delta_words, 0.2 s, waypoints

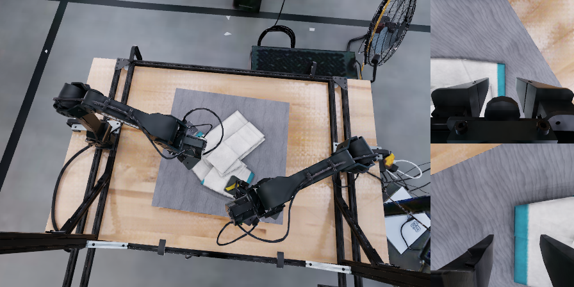R 116 889 120, -14 98 16, -87 -20 46, 36. L -107 888 286, 7 98 20, -68 -10 73, 37. Camera 1022, 1 95 32, 100 -1 0

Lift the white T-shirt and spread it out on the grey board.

R left 1 down 3 tipaway 0 close 1 L down 1 tipaway 0 close 1
